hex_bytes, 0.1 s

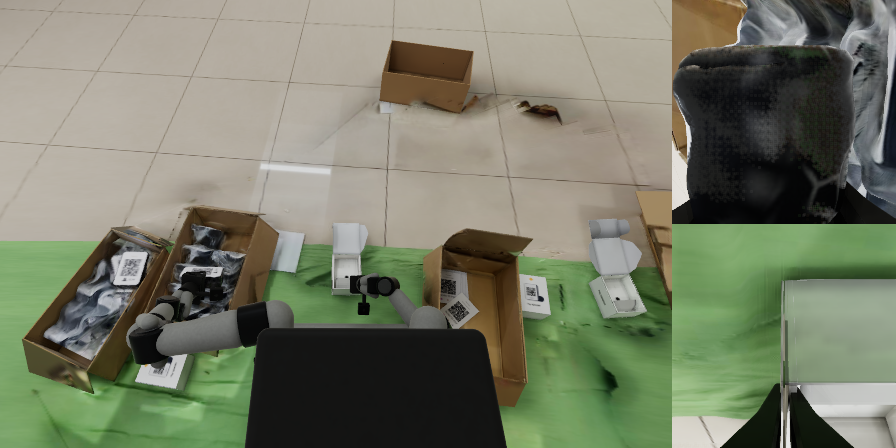R 80 1329 483, -5 93 37, -100 -5 0, 4. L -492 1186 451, 7 72 69, -15 69 -71, 48. Camera 1408, -1 87 49, 100 1 0

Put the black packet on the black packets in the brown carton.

800800800800800800FFF80780F80E800800800F4B
